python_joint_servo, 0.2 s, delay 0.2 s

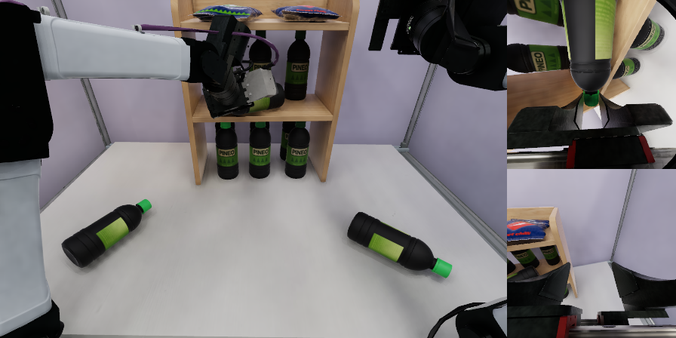R joints 16 69 65 14 30 -6, 403 -278 420, 96 -24 16, -24 -97 2, 87. L joints -35 108 97 -23 -26 55, 485 94 249, 86 -6 -51, -50 -29 -82, 29. Camera -137 7 459, 84 0 -54, 0 -100 1
right.servo_j([0.287, 1.208, 1.132, 0.243, 0.518, -0.110])
right.gripper.move(0.087)
left.servo_j([-0.605, 1.888, 1.688, -0.402, -0.448, 0.955])
left.gripper.move(0.029)

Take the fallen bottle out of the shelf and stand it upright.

left.servo_j([-0.740, 2.051, 1.955, -0.686, -0.752, 0.666])
left.gripper.move(0.000)
